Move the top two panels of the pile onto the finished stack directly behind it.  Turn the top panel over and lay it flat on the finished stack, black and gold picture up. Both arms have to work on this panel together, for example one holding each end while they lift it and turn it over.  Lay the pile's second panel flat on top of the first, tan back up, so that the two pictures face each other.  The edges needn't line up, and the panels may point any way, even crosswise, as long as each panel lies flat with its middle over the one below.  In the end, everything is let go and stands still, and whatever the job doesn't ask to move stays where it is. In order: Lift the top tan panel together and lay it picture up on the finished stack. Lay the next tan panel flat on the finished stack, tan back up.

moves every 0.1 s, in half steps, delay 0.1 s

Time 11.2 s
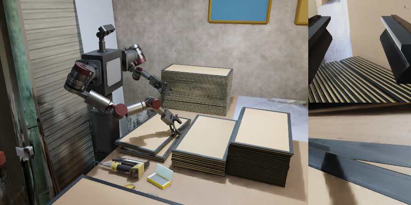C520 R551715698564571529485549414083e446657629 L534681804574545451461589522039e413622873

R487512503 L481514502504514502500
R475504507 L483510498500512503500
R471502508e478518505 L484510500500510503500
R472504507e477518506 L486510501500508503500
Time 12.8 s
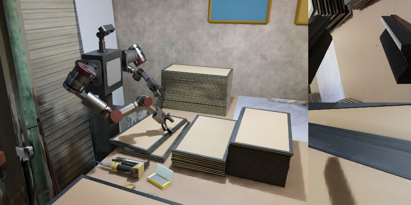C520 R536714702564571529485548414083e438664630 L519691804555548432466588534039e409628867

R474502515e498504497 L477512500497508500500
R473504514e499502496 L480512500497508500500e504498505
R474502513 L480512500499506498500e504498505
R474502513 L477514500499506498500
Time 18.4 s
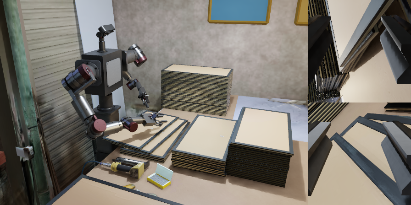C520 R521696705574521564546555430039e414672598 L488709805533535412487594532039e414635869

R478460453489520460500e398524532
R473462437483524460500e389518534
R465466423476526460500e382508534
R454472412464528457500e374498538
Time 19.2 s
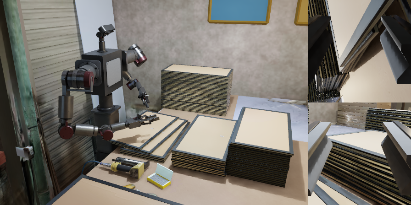C520 R505681674594489533532486406039e369672613 L488709805533535412487594532039e414635869

R387522428430520479500e381438540
R377532444426514484500e390428538
R371540459426506490500e400420538
R364550472427500494500e410414538
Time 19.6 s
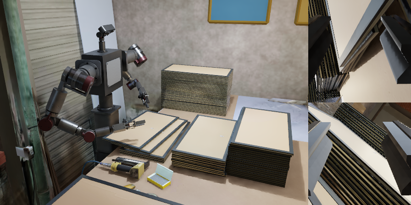C520 R486684661596488527515441421039e348662620 L488709805533535412487594532039e414635869

R356556486429492500500e420410535
R354558498432486505500e431408532
R350560506435480508500e441410529
R349558509445478511500e454414526
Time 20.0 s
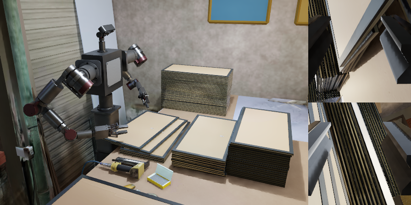C520 R455695657593504536516406469039e331643627 L488709805533535412487594532039e414635869

R353552511453476512500e462420523
R363544511460476514500e472428519
R378534510468476515500e478436517
R398524509477480513500e484450512
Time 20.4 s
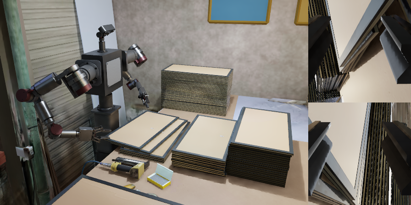C520 R426705658585525546525403506039e324628632 L488709805533535412487594532039e414635869

R424518507485486510500e491464507
R454510506492492506500e495480504
R481502505e500494503
R495500504
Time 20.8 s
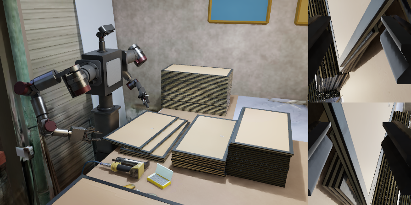C520 R413709659579534550529406518039e322621633 L488709805533535412487594532039e414635869

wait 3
R498498504
hold
hold
R501510502503498495500 L501510494492500496500
R502520503507498489500 L501520489485500494500
R507518502507500489500 L504518489486500496500
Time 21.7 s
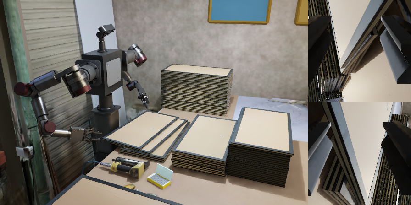C520 R413710660579532552527405517039e323623633 L487710805533531411489595529039e416637868

R511516504507500489500 L506516488489500496500
R511518507507500489500 L507520487486500496500
R511518507505500491500 L509518485486500496500
R513516507505500491500 L509516483486500496500
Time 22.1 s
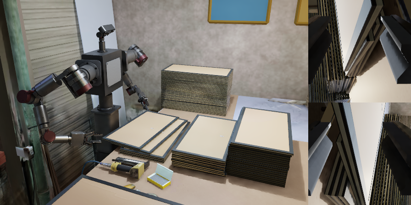C520 R414713660581525553521403513039e326632631 L487714803534523409492597521039e420645866

R515518509507500489500 L508518481488500497500
R516518510507500489500 L510518480489500496500
R512512506505500493500 L507512487492500496500
R515504506 L508506484
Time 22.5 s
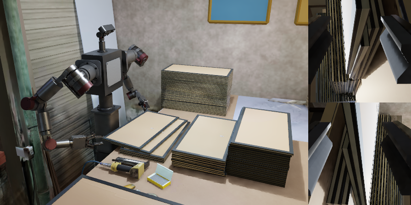C520 R416717662583516554514401509039e331642630 L489718799534514407495599513039e427653864

R517502509 L508502481
R519504511 L507504479
R516502510 L506502482
R515502509 L505502483
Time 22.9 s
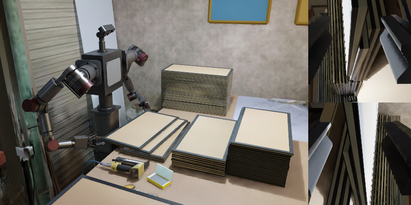C520 R419718664583516554513401508039e332644630 L491719796534513407496599512039e429655862

R513502510 L504502486
R512502509 L504502486
R511502507 L504502486
R511500507 L504502489
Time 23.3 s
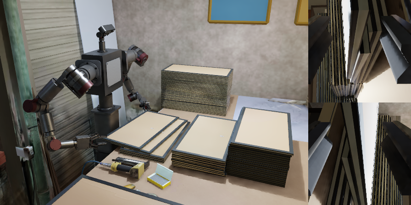C520 R421719666583516554513401508039e333644631 L492719793534512407496599512039e428656861

R511500507 L503500490
R507500505 L504500492
R505502503 L502502493
R507502505 L502502493
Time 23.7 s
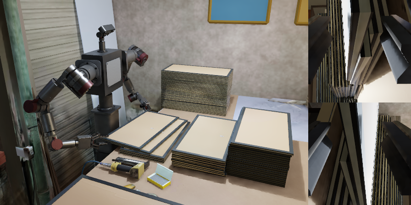C520 R423719667583516554513401508039e334645632 L492719791534512407496599512039e428656860

R507500505 L502500493
R505500503 L502500493
R505500503 L501502494
R505500503 L501502494
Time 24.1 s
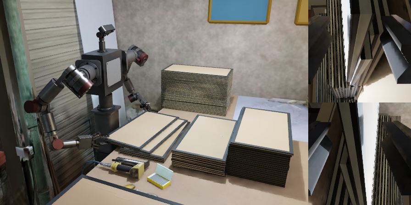C520 R424719668583516554513401508039e334645633 L493720790534512407496599512039e428656860

R504500502 L501500494
R504500502 L501500494
R504500505 L502500496
R504500505 L502502496
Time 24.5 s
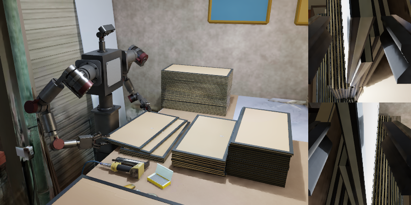C520 R425719668583516554513401508039e334645633 L493720789534512407496599512039e428657859

R505500503 L501502494
R504502502 L501500494
R504500502 L502500496
R504500502 L502502496
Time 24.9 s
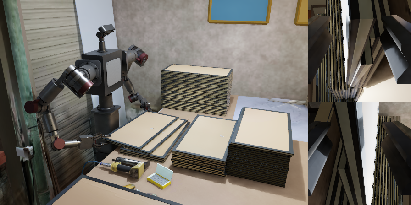C520 R426719669583516554513401508039e335646633 L493720788534512407496599512039e428657859

R504502502 L502502496
R502500503500500500462 L500500497500500500462
R501500502500500500462 L499500498500500500462
R500500500500500500474 L500500500500500500475
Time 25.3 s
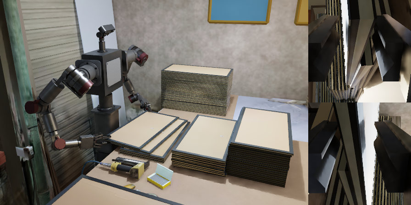C520 R427720669583515554513401508022e335646633 L494720787534512407496599512022e428657859

R500500500500500500485 L500502500500500500484
R498500501500500500484 L500502500500500500484
R498500501500500500484 L500500500500500500484
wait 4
R504490492501496502490 L493492498500504503490
R506482485505490503490 L487482493501508504490
R504480482505488503490 L481478492502510506490
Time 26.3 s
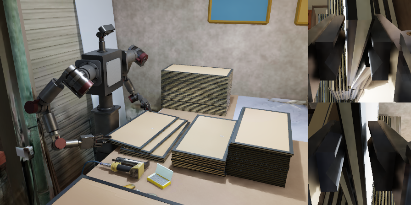C520 R427718668582515555514401507017e334646632 L494718786533512406494599511016e428657859

R502480483504488502490 L479478493502510506490
R504478482504488502490 L479480493501510504490
R505480481504488502490 L479480493501510504490
R505480481504488502490 L482478494501510504490
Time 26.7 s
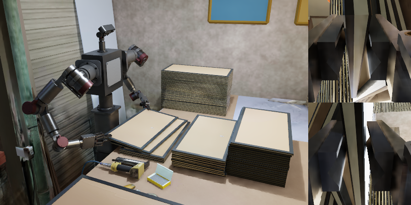C520 R428714665576514563516401503015e333646625 L490714785526513404491599511015e426653862

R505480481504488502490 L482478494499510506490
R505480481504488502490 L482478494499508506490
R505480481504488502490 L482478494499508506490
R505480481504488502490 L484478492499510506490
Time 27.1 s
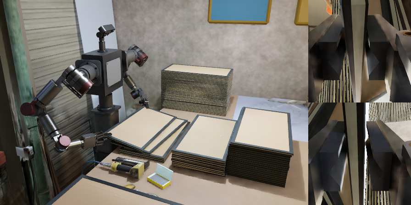C520 R429709662570513570519402500014e334646617 L486709783519514403487598512013e426651865

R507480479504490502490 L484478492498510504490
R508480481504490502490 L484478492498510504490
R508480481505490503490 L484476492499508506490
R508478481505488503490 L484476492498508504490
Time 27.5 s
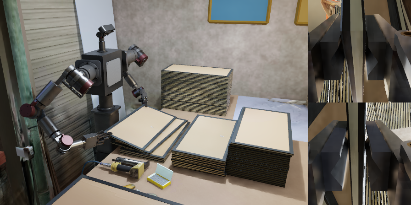C520 R430706658565512575522402497013e335647610 L483704781512514402482598511013e426649867

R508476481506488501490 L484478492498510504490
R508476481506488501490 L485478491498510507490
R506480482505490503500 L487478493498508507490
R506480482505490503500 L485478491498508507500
